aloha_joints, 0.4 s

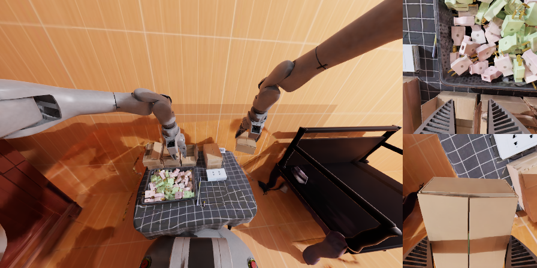R joints 94 -22 -165 -100 3 18 31, 610 -262 254, 40 -11 -91, 28 96 0, 106. L joints -46 51 104 -101 14 -27 -66, 533 130 160, 18 -11 -98, -15 98 -14, 46. Base. Camera 40 22 649, 83 -2 -55, 0 -100 4
[-0.803, 0.886, 1.811, -1.771, 0.242, -0.475, -1.149, 0.38, 1.648, -0.379, -2.883, -1.749, 0.046, 0.311, 0.539, 0.88, 0.000, 0.000, 0.000]

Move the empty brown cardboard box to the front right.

[-0.910, 0.523, 2.041, -1.606, 0.225, -0.265, -1.033, 0.38, 1.648, -0.379, -2.883, -1.749, 0.046, 0.311, 0.539, 0.55, 0.000, 0.000, 0.000]
